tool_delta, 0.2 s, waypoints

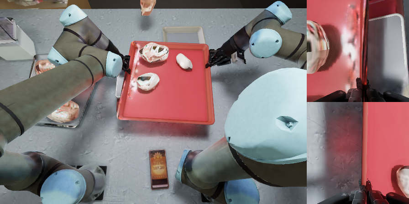R 263 603 446, -44 90 2, -90 -44 7, 3. L -130 601 417, 43 90 -4, -90 43 8, 4. Camera 767, -1 92 39, 100 1 0

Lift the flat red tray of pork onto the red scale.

R507546536500499500497 L510557485500499500496
